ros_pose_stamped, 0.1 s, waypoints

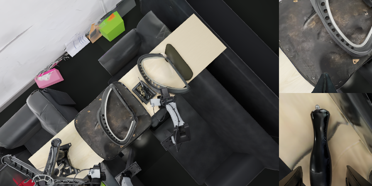R 308 -316 35, 11 16 -98, 87 -49 1, 49. L 228 271 285, 56 -41 -72, -57 -82 1, 0. Camera 373 -160 1466, 6 -5 -100, -60 -80 0
right_pose: {position: {x: 0.3081, y: -0.3163, z: 0.0351}, orientation: {x: -0.858, y: -0.504, z: -0.087, w: 0.045}}
right_gripper: {position: 0.0492}
left_pose: {position: {x: 0.2283, y: 0.2712, z: 0.2850}, orientation: {x: 0.886, y: -0.277, z: 0.353, w: 0.118}}
left_gripper: {position: 0.0000}

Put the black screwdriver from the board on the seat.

right_pose: {position: {x: 0.3017, y: -0.3147, z: 0.0190}, orientation: {x: -0.866, y: -0.491, z: -0.068, w: 0.063}}
right_gripper: {position: 0.0503}
left_pose: {position: {x: 0.2282, y: 0.2710, z: 0.2845}, orientation: {x: 0.887, y: -0.277, z: 0.349, w: 0.120}}
